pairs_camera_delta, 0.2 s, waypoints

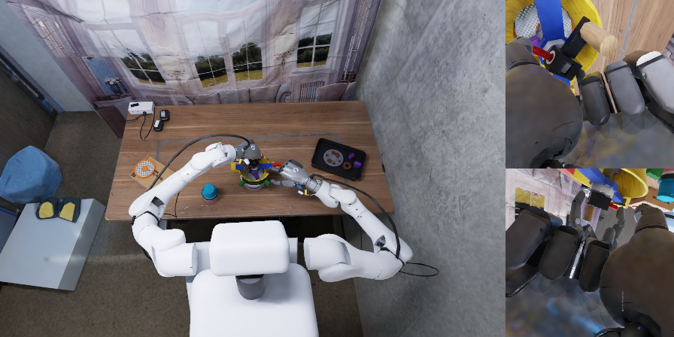R 83 35 1248, -63 5 78, 42 86 28, 36, tips -52 -145 231, -50 -190 233, -17 -148 130, 6 -146 128, 25 -145 122. L -6 -22 1307, -22 25 94, 67 -66 33, 69, tips -88 127 220, -89 209 219, -37 148 124, -17 150 123, 3 155 118. Camera 1335, -1 -46 -89

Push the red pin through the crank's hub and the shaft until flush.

R: position x=+0 y=-1 z=+1 grip=+3 thumb thumb_x=+0 thumb_y=+0 thumb_z=+0 index index_x=+0 index_y=+0 index_z=+0 middle middle_x=+0 middle_y=+0 middle_z=+0 ring ring_x=+0 ring_y=+0 ring_z=+0 | L: position x=+7 y=-6 z=+3 rotation rx=+0.0 ry=+0.1 rz=+0.3 grip=+2 thumb thumb_x=+0 thumb_y=+0 thumb_z=+0 index index_x=+0 index_y=+0 index_z=+0 middle middle_x=+0 middle_y=+0 middle_z=+0 ring ring_x=+0 ring_y=+0 ring_z=+0
